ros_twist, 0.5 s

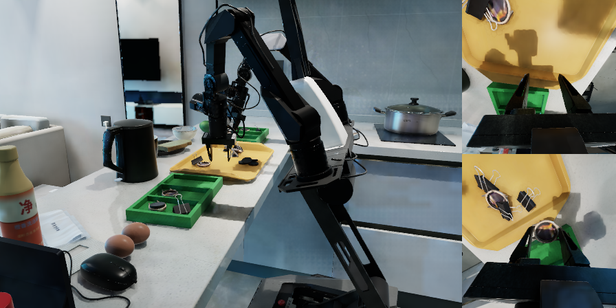R 402 -195 71, 17 31 -94, 88 -48 0, 45. L 281 179 67, 5 -18 -98, -97 -25 0, 51. Camera -152 1132 389, 37 -89 -28, -92 -38 0

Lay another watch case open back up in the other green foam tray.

right_twist: {linear: {x: 0.014, y: -0.130, z: -0.005}, angular: {x: 0.00, y: -0.01, z: -0.04}}
right_gripper: {position: 0.033}
left_twist: {linear: {x: -0.028, y: -0.115, z: 0.002}, angular: {x: -0.01, y: -0.02, z: -0.24}}
left_gripper: {position: 0.051}
